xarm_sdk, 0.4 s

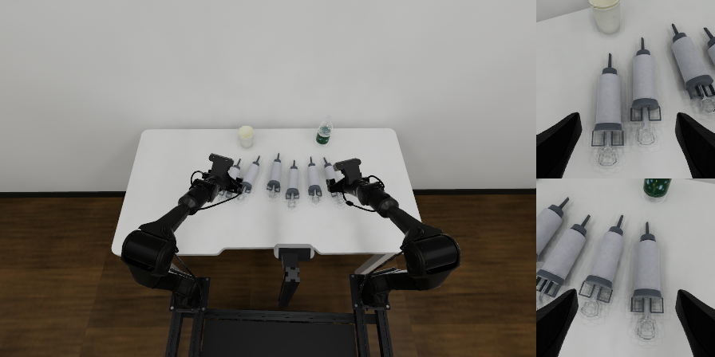R 351 -219 166, 63 17 -76, 24 -97 -1, 79. L 364 175 176, 64 -23 -73, -33 -94 1, 79. Camera -164 45 1079, 50 -1 -87, -1 -100 0
right.set_servo_cartesian([351.1, -218.9, 166.4, -179.1, -40.5, 13.6])
right.set_gripper_position(696)
left.set_servo_cartesian([363.9, 175.5, 176.2, 179.1, -42.8, -18.8])
left.set_gripper_position(701)

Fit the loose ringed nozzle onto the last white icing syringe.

right.set_servo_cartesian([352.6, -216.3, 174.8, -178.1, -42.5, 12.7])
right.set_gripper_position(703)
left.set_gripper_position(705)
